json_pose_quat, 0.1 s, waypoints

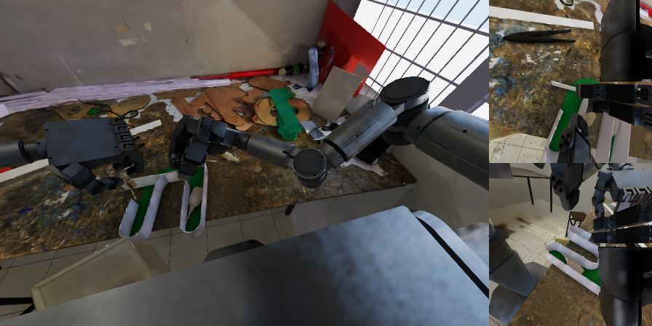R 309 68 223, -49 58 -65, -80 -2 59, 57, tips -108 -42 149, -131 -101 152, -108 -119 150, -51 -80 42, -35 -101 41. L 388 266 154, 7 22 -97, 84 -54 -6, 9, tips -112 63 136, -110 88 131, -71 85 125, -47 84 40, -29 104 41. Base. Head -14 52. Camera 34 -16 568, 59 -15 -79, -25 -97 0
{"right": {"position": [0.309, 0.068, 0.223], "rotation": [0.007, 0.578, -0.700, -0.418], "gripper": 0.057, "thumb": [-0.108, -0.042, 0.149], "index": [-0.131, -0.101, 0.152], "middle": [-0.108, -0.119, 0.150], "ring": [-0.051, -0.080, 0.042], "little": [-0.035, -0.101, 0.041]}, "left": {"position": [0.388, 0.266, 0.154], "rotation": [0.078, -0.873, -0.474, -0.085], "gripper": 0.009, "thumb": [-0.112, 0.063, 0.136], "index": [-0.110, 0.088, 0.131], "middle": [-0.071, 0.085, 0.125], "ring": [-0.047, 0.084, 0.040], "little": [-0.029, 0.104, 0.041]}, "base": [0.000, 0.000, 0.000], "head": [-0.251, 0.900]}

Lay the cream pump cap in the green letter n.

{"right": {"position": [0.310, 0.068, 0.223], "rotation": [0.010, 0.580, -0.698, -0.420], "gripper": 0.054, "thumb": [-0.108, -0.042, 0.148], "middle": [-0.108, -0.118, 0.150], "ring": [-0.052, -0.080, 0.041]}, "left": {"position": [0.389, 0.266, 0.154], "gripper": 0.008, "index": [-0.110, 0.088, 0.133], "middle": [-0.070, 0.085, 0.125], "ring": [-0.047, 0.084, 0.039]}, "base": [0.000, 0.000, 0.001], "head": [-0.248, 0.895]}
